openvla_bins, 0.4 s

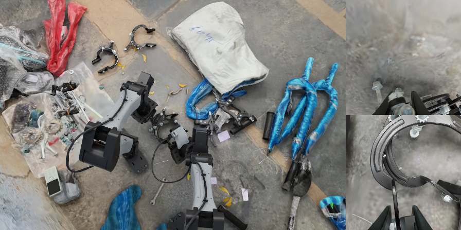R -2 126 1009, -55 -11 83, 76 -49 44, 20. L -101 11 1052, 16 39 91, 62 -76 21, 16. Camera 1068, 0 -27 -96

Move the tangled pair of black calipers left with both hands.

128 122 103 127 129 128 0 128 121 103 128 128 128 0
